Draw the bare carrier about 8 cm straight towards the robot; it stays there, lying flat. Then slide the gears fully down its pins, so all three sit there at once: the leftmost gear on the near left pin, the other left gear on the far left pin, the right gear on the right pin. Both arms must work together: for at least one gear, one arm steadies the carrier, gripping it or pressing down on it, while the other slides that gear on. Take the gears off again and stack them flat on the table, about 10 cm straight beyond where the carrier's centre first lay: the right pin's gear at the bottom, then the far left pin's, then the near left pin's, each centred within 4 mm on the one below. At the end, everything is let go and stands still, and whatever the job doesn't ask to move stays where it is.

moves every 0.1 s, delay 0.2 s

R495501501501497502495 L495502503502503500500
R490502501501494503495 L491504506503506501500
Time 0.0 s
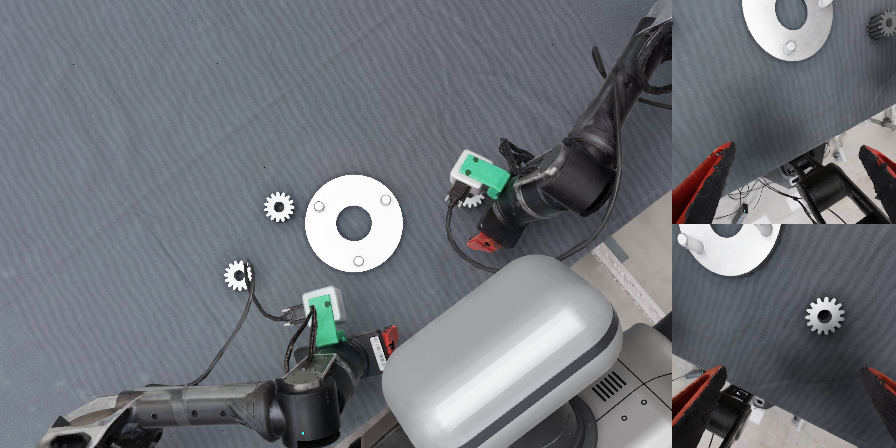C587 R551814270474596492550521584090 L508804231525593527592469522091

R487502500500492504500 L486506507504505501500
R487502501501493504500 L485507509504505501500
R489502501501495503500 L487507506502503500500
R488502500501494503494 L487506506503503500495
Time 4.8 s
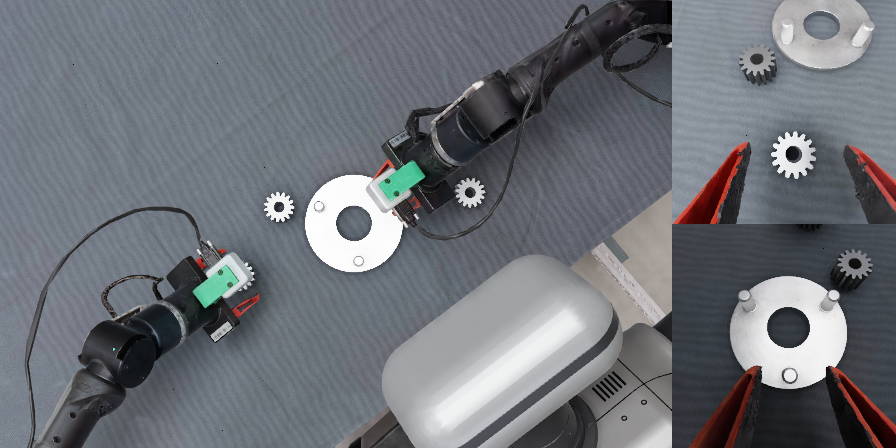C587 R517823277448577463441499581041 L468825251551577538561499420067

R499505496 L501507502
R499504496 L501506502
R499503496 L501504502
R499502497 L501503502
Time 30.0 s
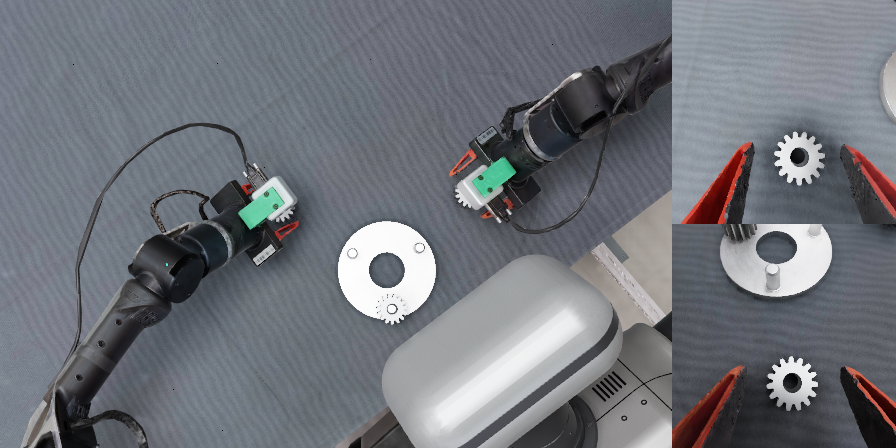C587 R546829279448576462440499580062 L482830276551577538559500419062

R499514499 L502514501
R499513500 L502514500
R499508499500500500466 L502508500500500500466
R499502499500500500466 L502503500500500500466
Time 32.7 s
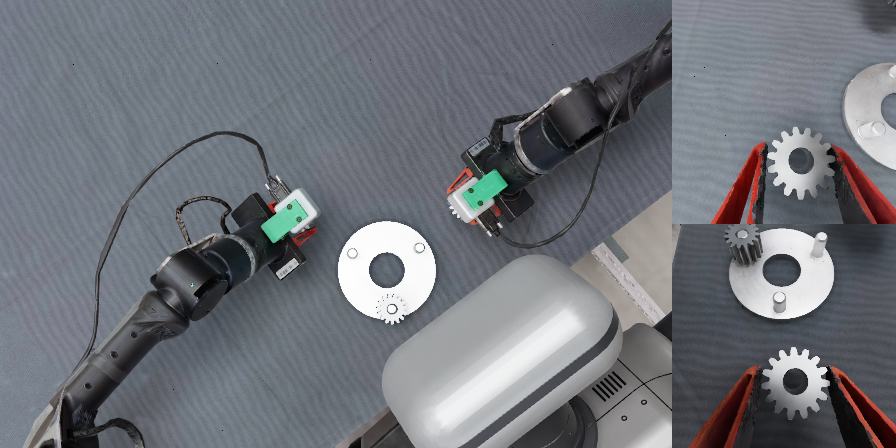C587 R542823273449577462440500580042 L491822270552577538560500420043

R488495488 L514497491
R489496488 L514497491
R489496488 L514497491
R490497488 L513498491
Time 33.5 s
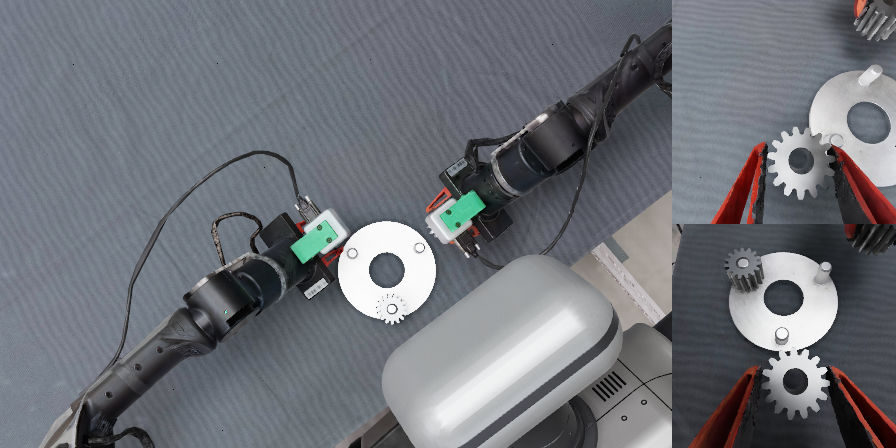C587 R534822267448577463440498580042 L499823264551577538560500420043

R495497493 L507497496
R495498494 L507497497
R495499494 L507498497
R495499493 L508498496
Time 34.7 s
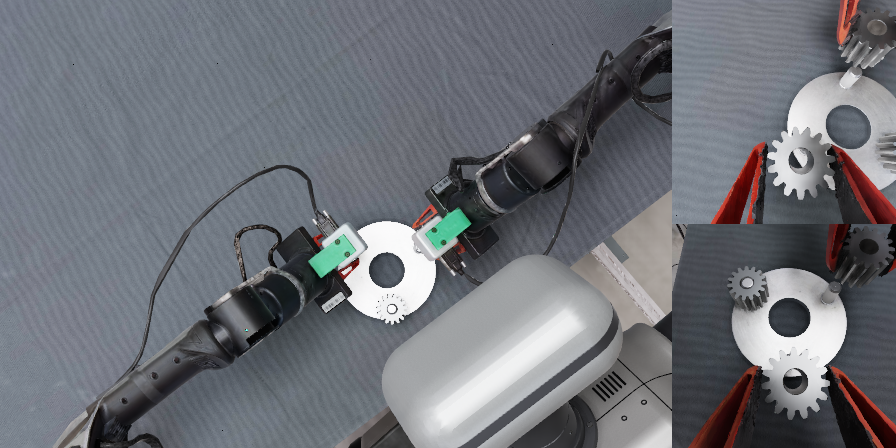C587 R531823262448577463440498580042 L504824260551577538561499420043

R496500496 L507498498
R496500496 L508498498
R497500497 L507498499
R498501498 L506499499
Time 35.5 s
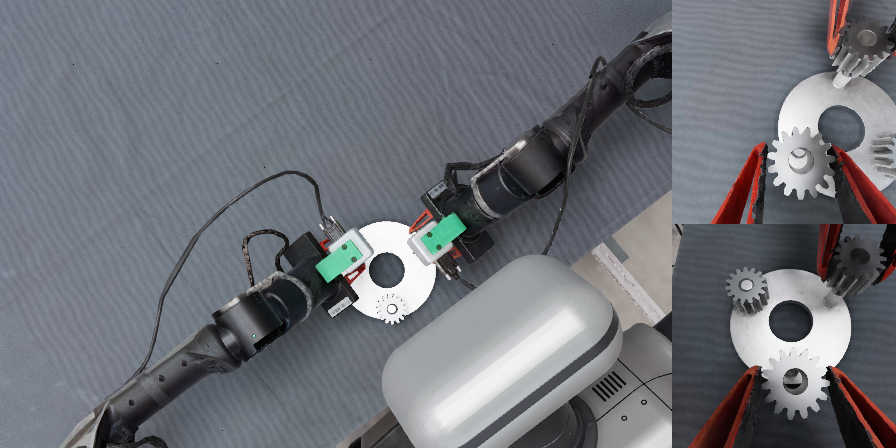C587 R530825261449577463440499580042 L506826259551577538560499420043

R498498499 L502497501
R498498499 L502497502
R498498499 L502497502
R498498499 L502497501
R498498499 L502497501
R498497499 L502497502
R499498499 L502497502
R499498498 L502497501
R499498498 L502497501
R499498499 L502497501
R500498499 L502497502
R500499498 L502497502
R500499498 L502497501
R500498499 L502497501
R499498499 L503500501
R500498499 L504502501
R500498499 L504505501
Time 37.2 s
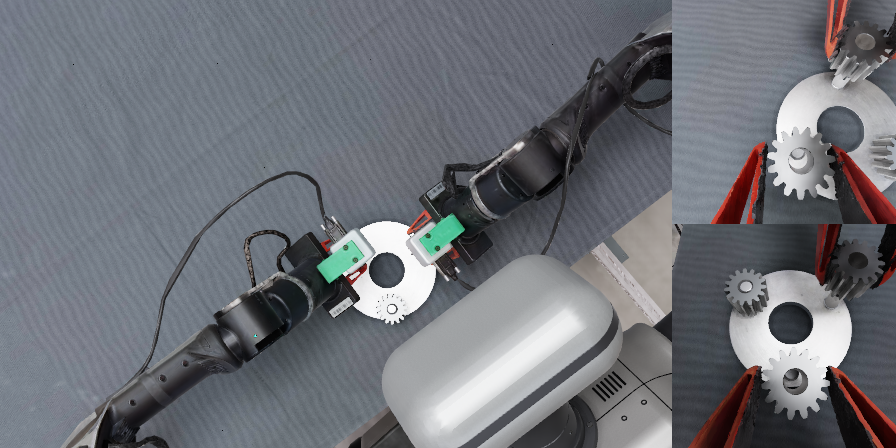C587 R529825261448577463440498580042 L507826259551577538560500420043

R500498498 L503506501
R500499498 L502506502
R500499498 L502505502
R500498499 L501506501
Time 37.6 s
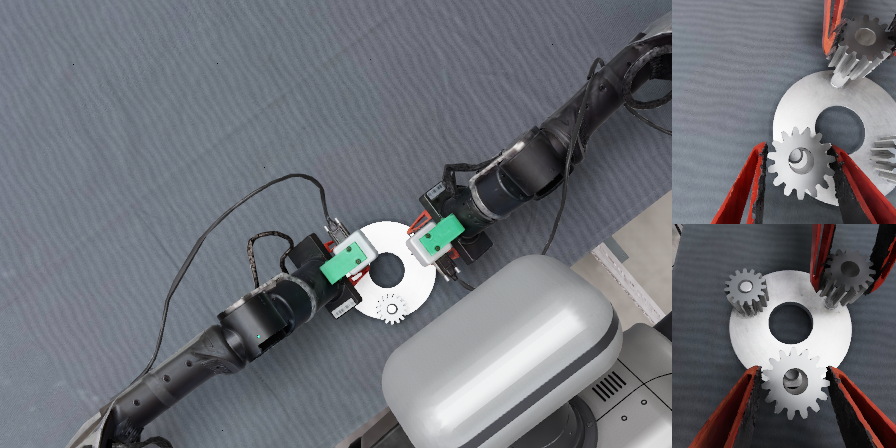C587 R529825261448577463440498580042 L507827259552577538560500420043

R500498499 L501506499
R500498499 L501504500
R500498499 L501504500
R500498498 L501504501
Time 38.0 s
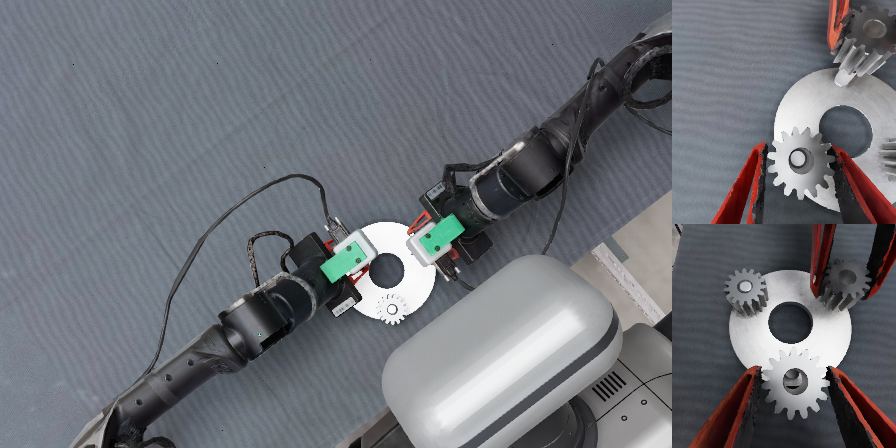C587 R529825261448577463440498580042 L507830259551577538560500420043

R500499498 L502504501
R500499498 L502503501
L502503501
R499498499 L502503501
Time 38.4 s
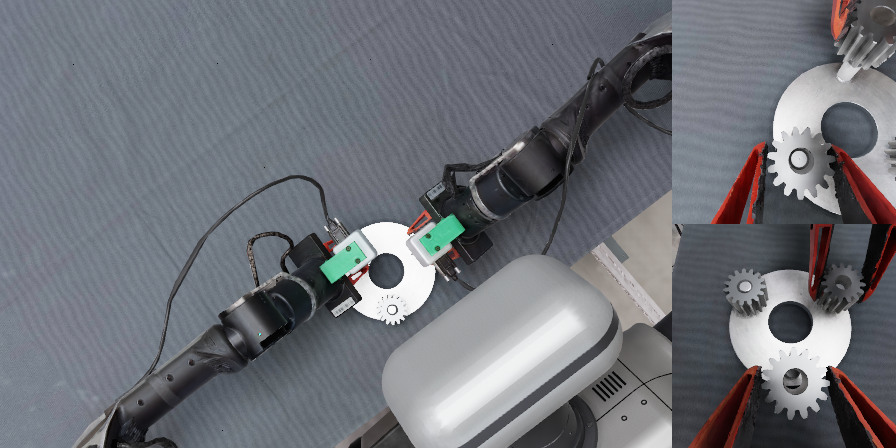C587 R529825261448577463440498580042 L507832259551577538560500420043

R499498499 L502503502
L502503502
L502503502
L502501502
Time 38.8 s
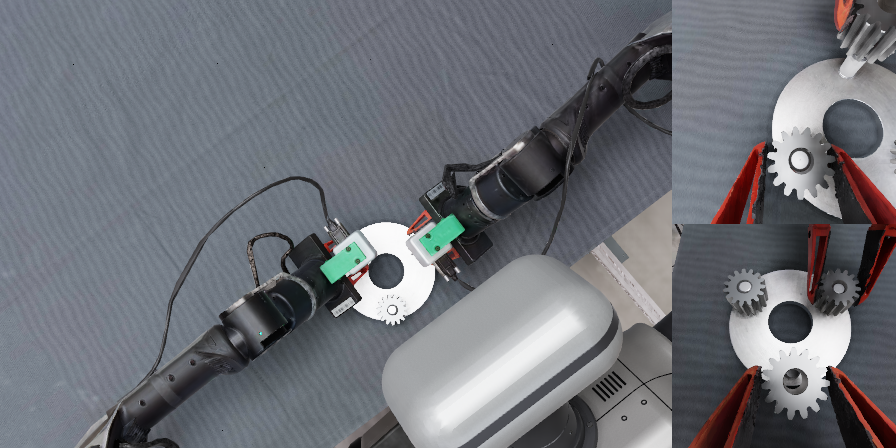C587 R529825260448577463440498580042 L507834258551577538560500420043

hold
hold
hold
hold
hold
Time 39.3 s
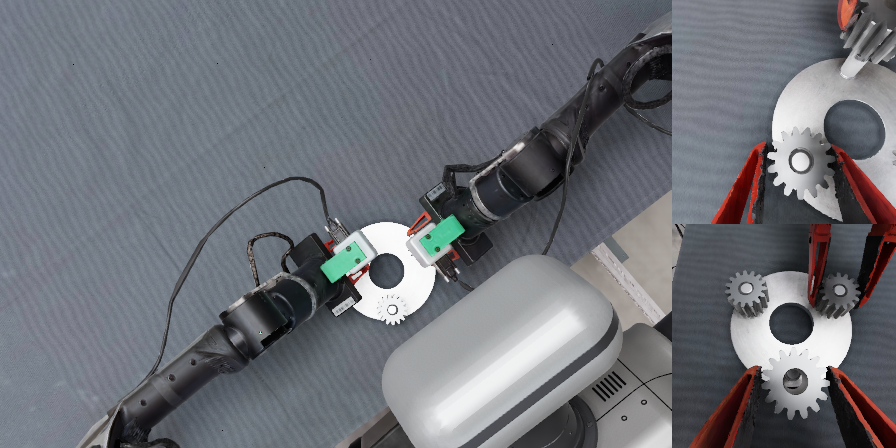C587 R529824260448577462440499580042 L508834259552576539560500420043

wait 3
R500501499 L500500499499500500517
R499501498 L500500499499500500517
R499504499 L500500499500500500512
R500507500
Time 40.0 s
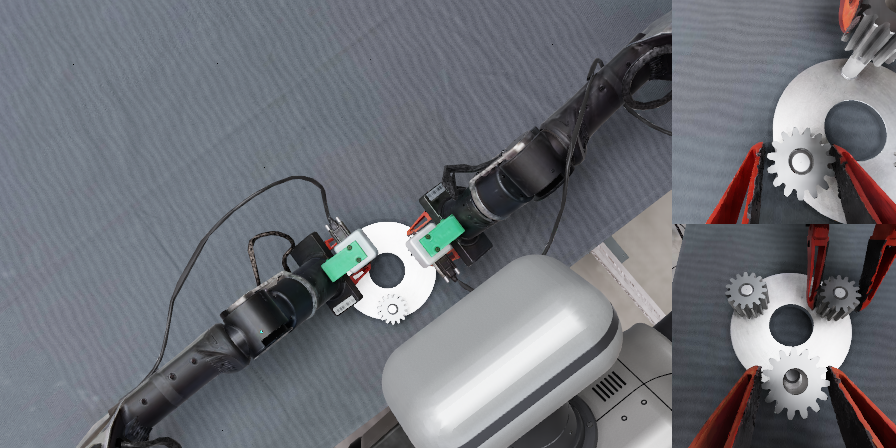C587 R529824260448577462440498580042 L508834259552576539559500420056

R500509501
R500508501 L498499499
R500507501 L498499499
R500507501
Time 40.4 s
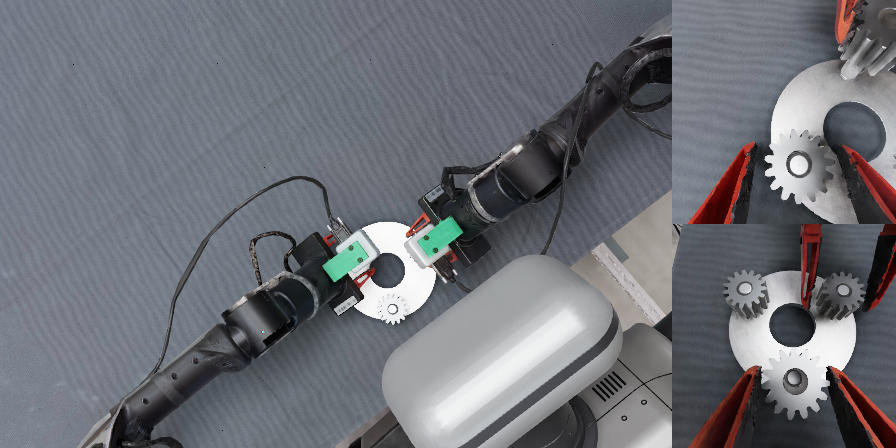C587 R529827260448577462441500581042 L508834259552576539559500420058

R501506501
R500505501
R500506501
R500506501
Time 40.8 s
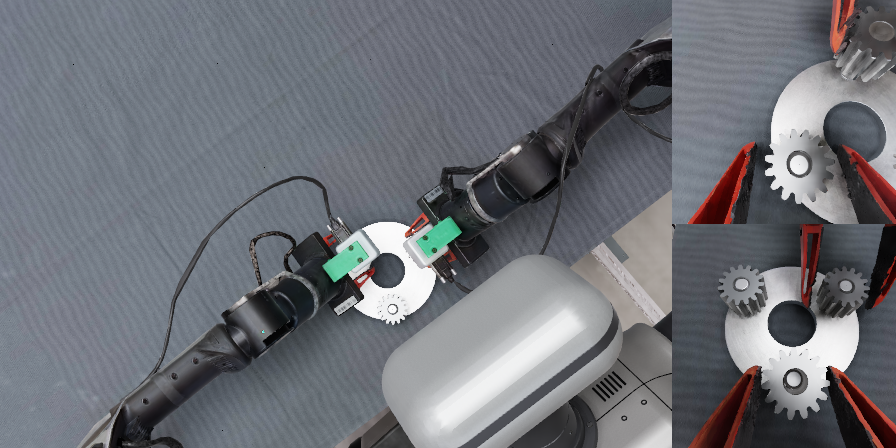C587 R528829260448577462441499581042 L508834259552576539559500420058

R500506501
R500506501
R500506501
R500506501
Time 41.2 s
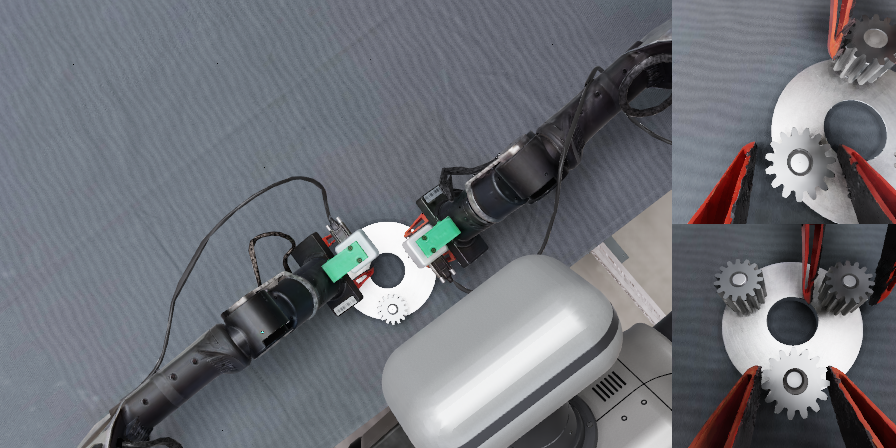C587 R528830260448577462441500581042 L508834259552576539560500420058

R500506501
R500506501
R500504501
R500502501
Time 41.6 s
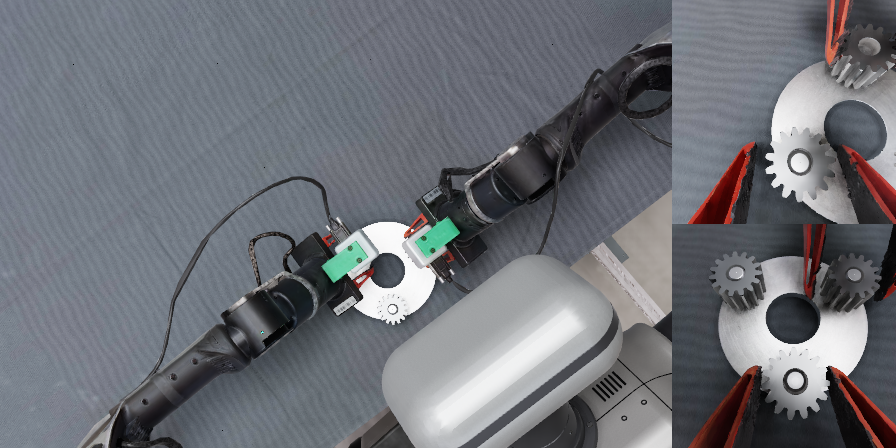C587 R528832260448577462441500581042 L508834259552576539560500420058

hold
hold
hold
hold
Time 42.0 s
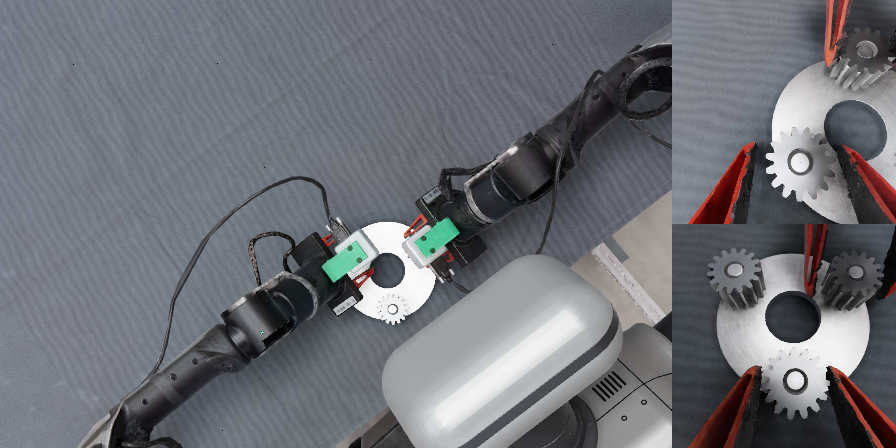C587 R528832260448577462441499581042 L508834259552576539560500420058

hold
R500501500500500500517
R500501500500500500517
R501501500500500500513
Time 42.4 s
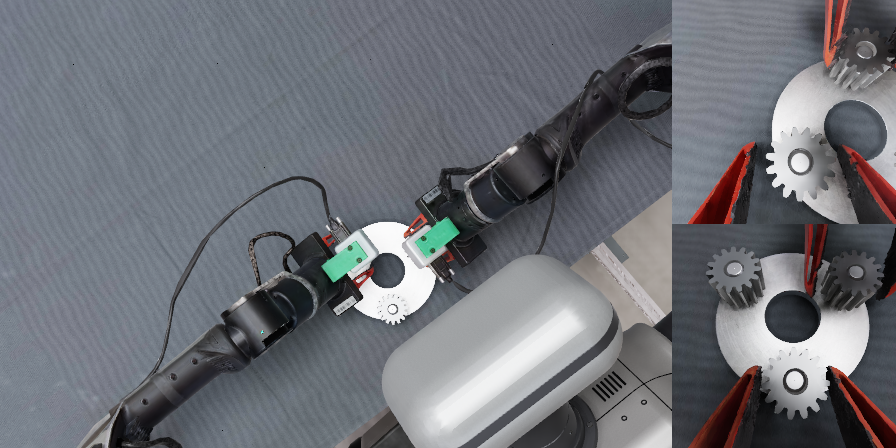C587 R528832260448576462440499580045 L508834259552576539560500420058

R502501501
R502502501
R502502502
R502502502
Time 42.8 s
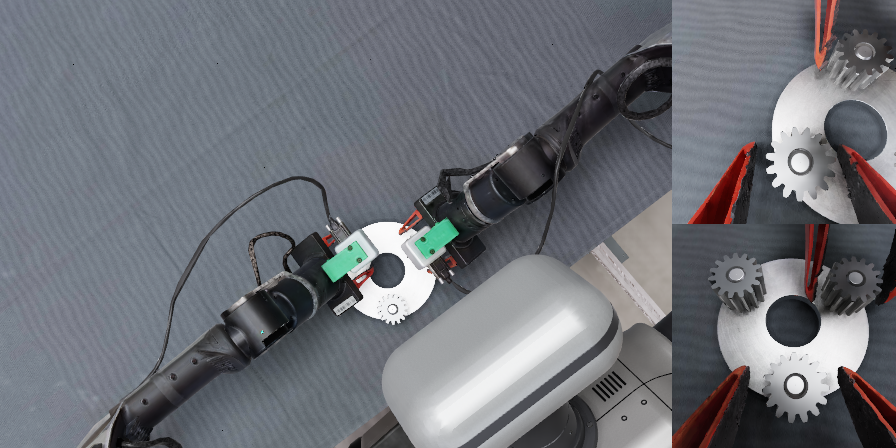C587 R528832259447576462440499580058 L508834259552576539560500420058

R502502502
R502502502
R502502502
R502502501
R501502501
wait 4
R501502500500500500492
R501504501500500500492
R501503501501500500473
R500502501500500500477
R500501500500500500487
R501501500500500499487
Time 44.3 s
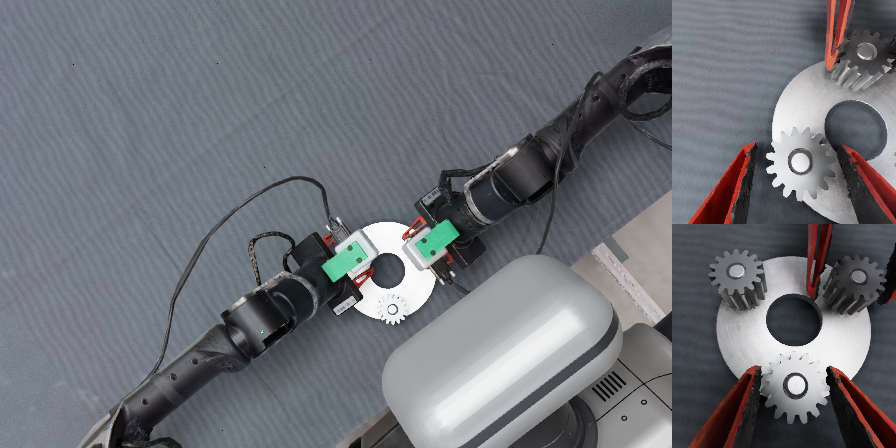C587 R528833259447576462440498580042 L508834259552576539560500420058

R501501500500501499487
R500494500
R501489500
R501486501
R499482500
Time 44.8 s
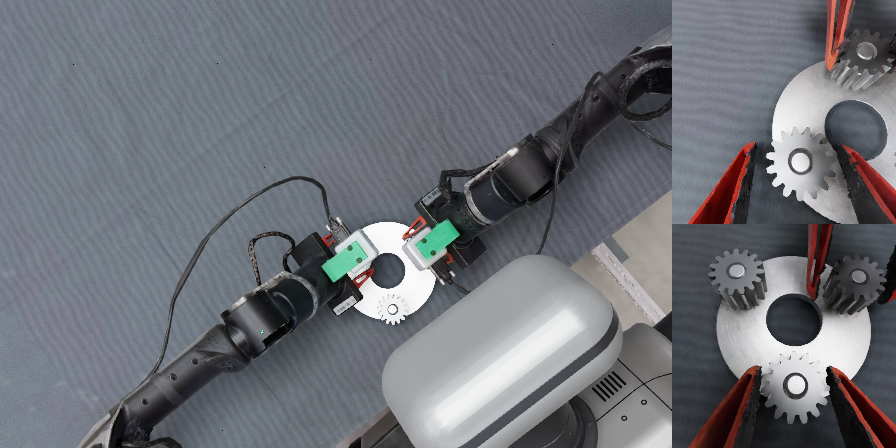C587 R529832259448577463440498580042 L508834259552576539560500420058

R498480501
R498485501
R498487502
R498486502
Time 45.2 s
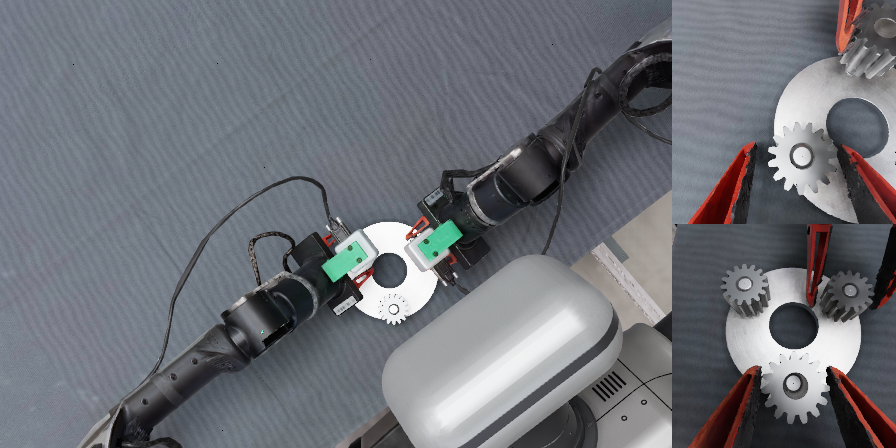C587 R529827259448577463440498580042 L508834259552576539560500420058

R495486504
R493488505
R491490507
R489491509
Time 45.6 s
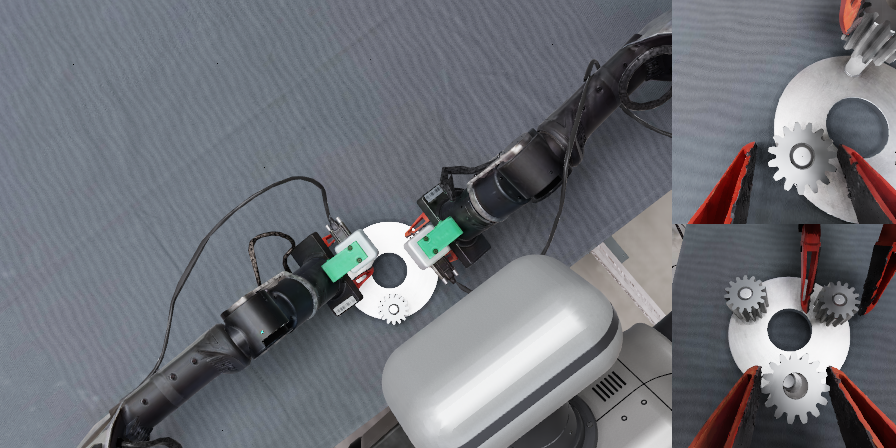C587 R528823260448577463440498580042 L508834259552576539560500420058

R486493510
R485495510
R484496509
R485496509
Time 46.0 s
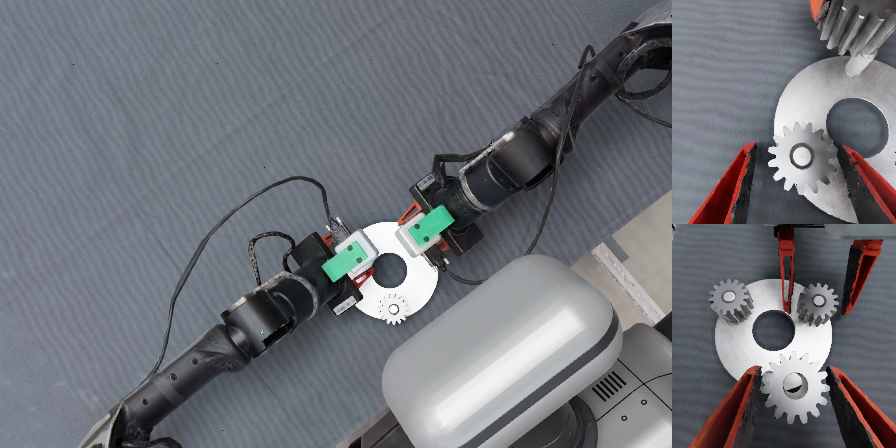C587 R525822264449577463441499581042 L508834259552576539560500420058

R485495509
R485495509
R484496509
R484496509
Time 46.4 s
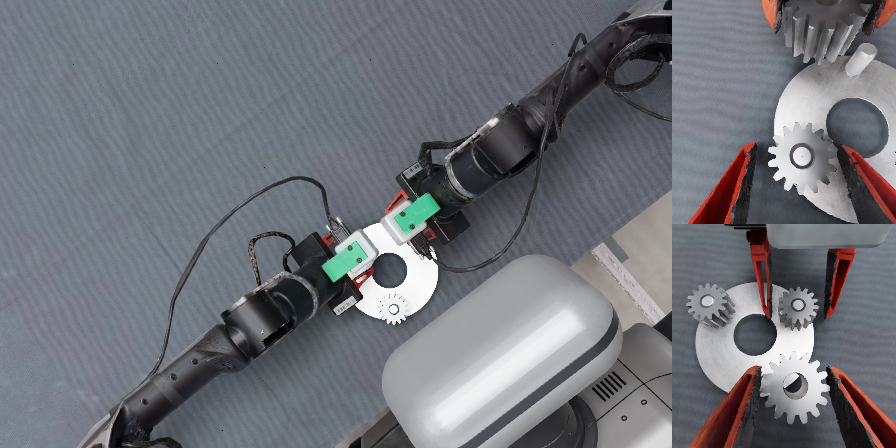C587 R521823268449577463441499581042 L508834259552576539560500420058

R484496509
R488495506
R487495506
R486496507
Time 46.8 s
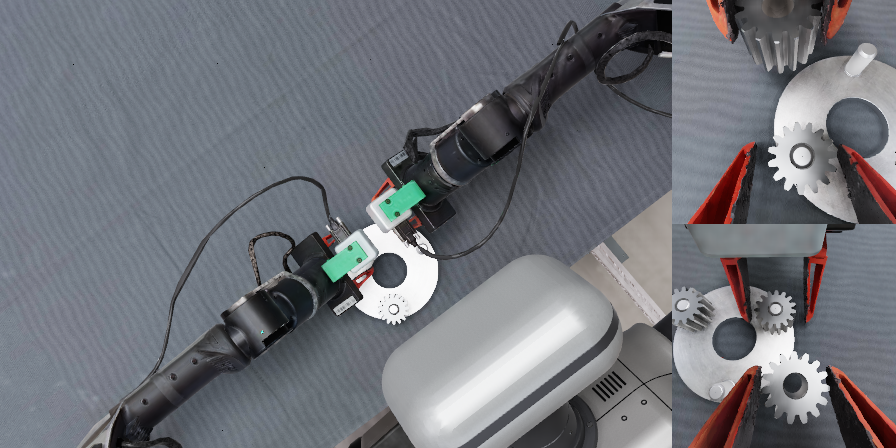C587 R516823272449577463441499581042 L508834259552576539560500420058

R484496509
R484496510
R484496509
R487495505
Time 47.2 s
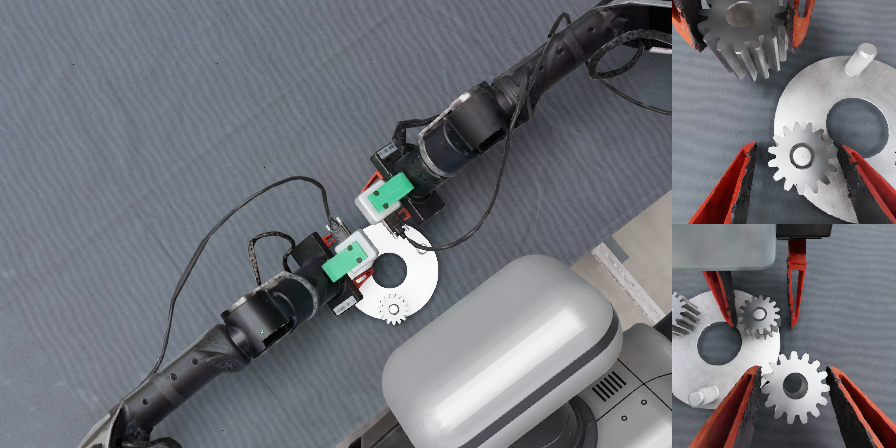C587 R512824275449578463441499581042 L508834259552576539560500420058

R487495505
R486495506
R483495508
R483496509
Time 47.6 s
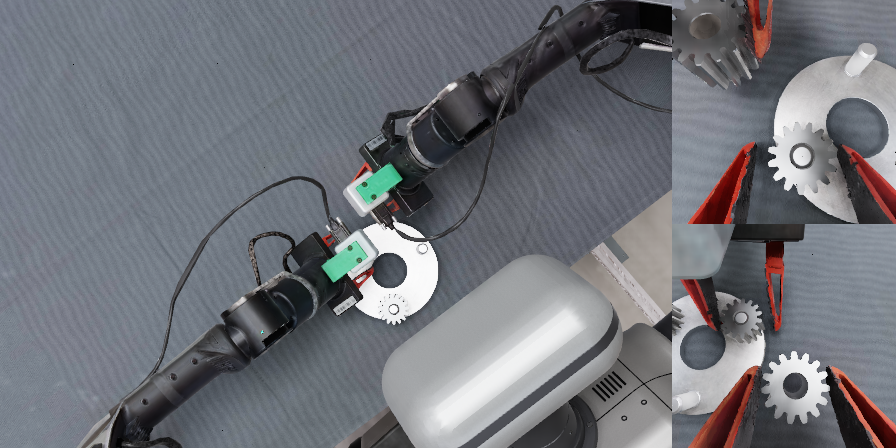C587 R509824277449577462440500580042 L508834259552576539560500420058

R483496508
R483496508
R482496508
R482496508
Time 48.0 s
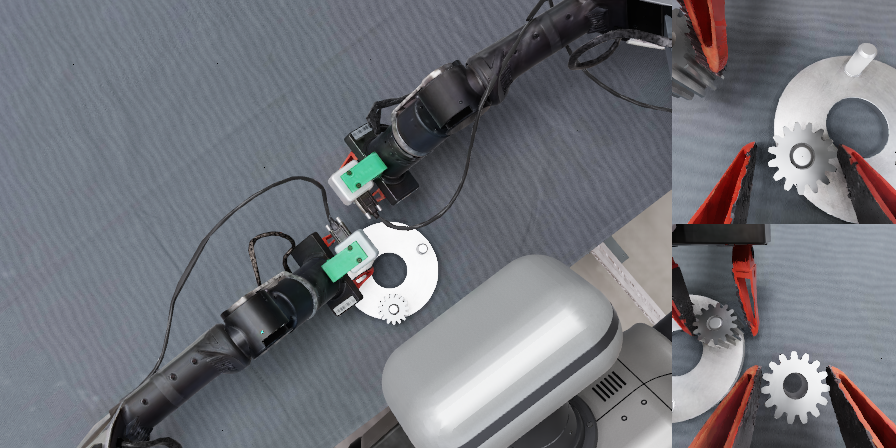C587 R504825281449577463441499580042 L508834259552576539560500420058

R482496508
R486495505
R486496505
R485498506
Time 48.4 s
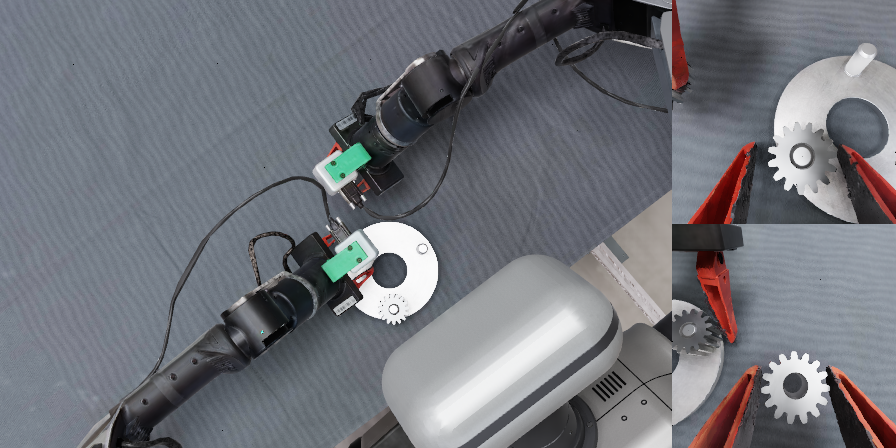C587 R500825284449577463441499581042 L508834259552576539560500420058

R484499506
R485500505
R487501505
R488501503
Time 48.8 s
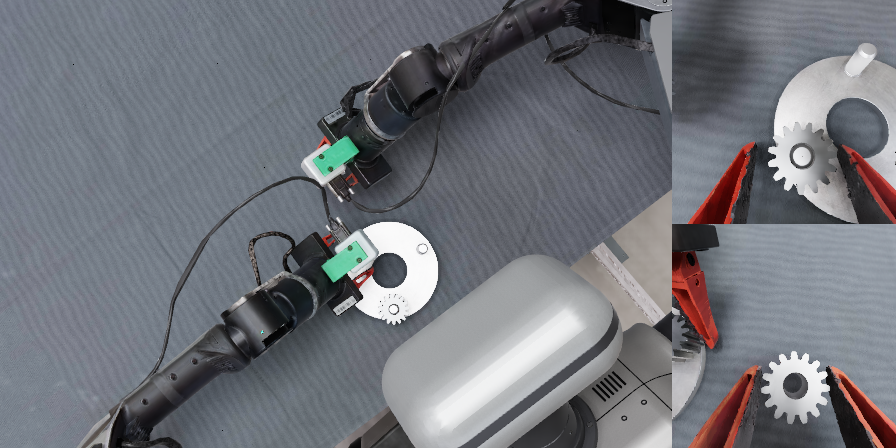C587 R496827286449577463440499580042 L508834259552576539560500420058

R491500501
R493501500
R494503500
R494503499
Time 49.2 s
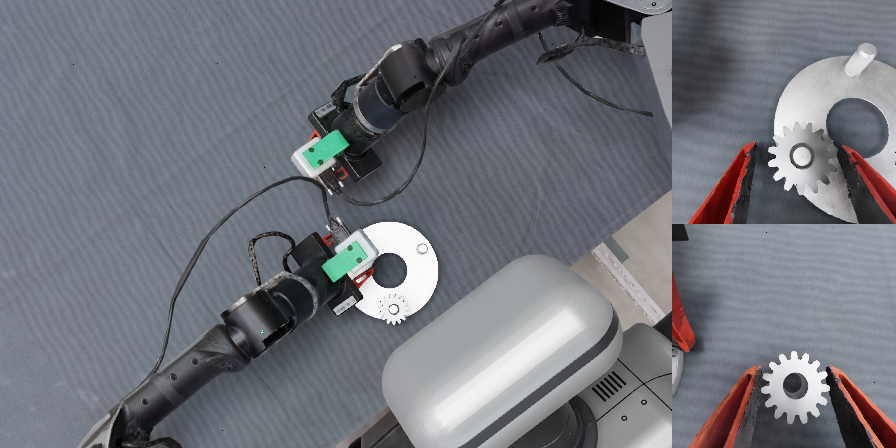C587 R493829288448577463441498580042 L508834259552576539560500420058

R494502499
R494501499
R495500499
R496500498
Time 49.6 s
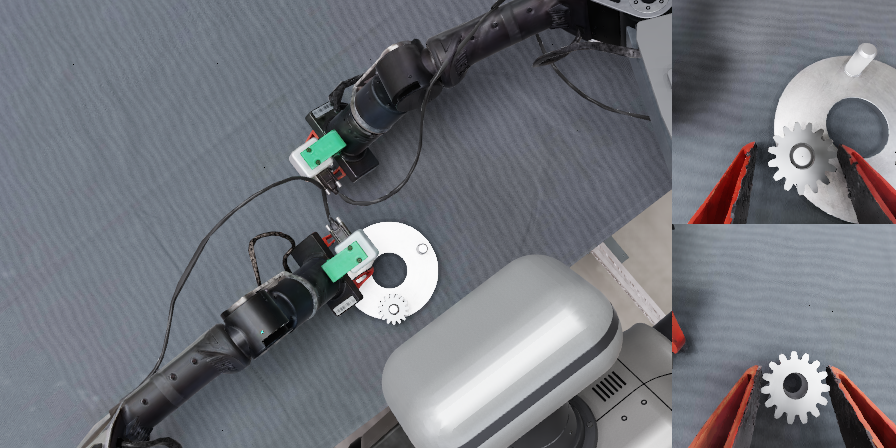C587 R493831288448577463440499580042 L508834259552576539560500420058

R496500499
R496501499
R496501498
R496501498
